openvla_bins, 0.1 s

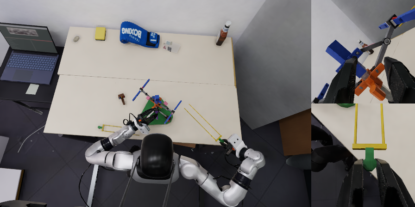R 330 190 873, -49 -23 84, 74 -63 25, 15. L -6 44 899, 82 -57 5, 47 72 51, 32. Camera 1079, 1 -33 -94

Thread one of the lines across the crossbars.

124 127 123 128 125 122 0 131 129 127 139 120 133 101
